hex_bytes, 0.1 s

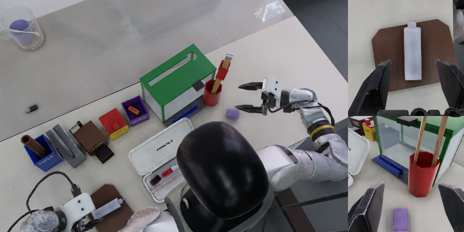R 191 866 417, -92 33 21, 21 -2 98, 57. L -205 905 107, 54 79 30, 49 0 -87, 48. Camera 968, 0 92 38, 100 0 0

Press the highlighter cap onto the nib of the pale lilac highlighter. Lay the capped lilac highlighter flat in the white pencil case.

7AC7EF805821776802491800800800800800800694
